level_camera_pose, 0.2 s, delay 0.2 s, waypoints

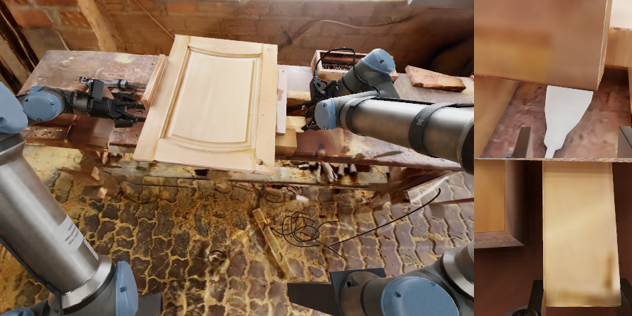R 277 704 515, -38 93 3, 6 0 100, 43. L -309 718 548, 91 38 14, 15 0 -99, 52. Camera 761, 4 89 46, 100 -4 0
R569676379462593503506500600043 L423679387591538514515500401052

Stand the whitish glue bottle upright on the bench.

R573676378462592502506500600002 L426681387592537514515500401052
